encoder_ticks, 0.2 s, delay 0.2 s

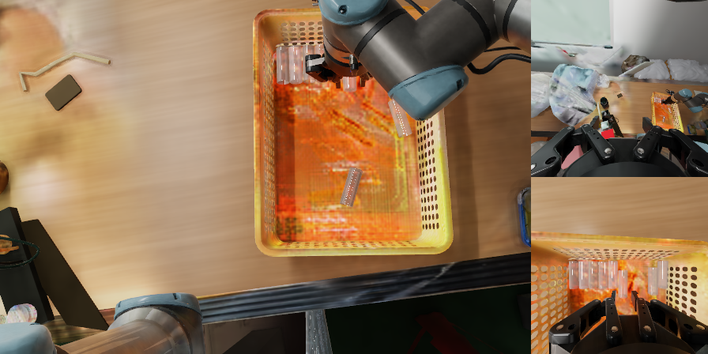R joints 120 -57 90 -123 -90 -143, 505 60 42, 0 0 -100, -13 -99 0, 35. L joints 0 -87 -27 -158 62 -90, 258 619 707, 47 -4 -88, 0 -100 4, 88. Camera 220 114 906, 17 12 -98, -14 -98 -15
3411,1398,3076,645,1025,425,35,2048,1054,1738,254,2755,1023,88

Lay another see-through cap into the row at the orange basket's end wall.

3412,1392,3077,648,1025,426,34,2048,1054,1738,254,2755,1023,88
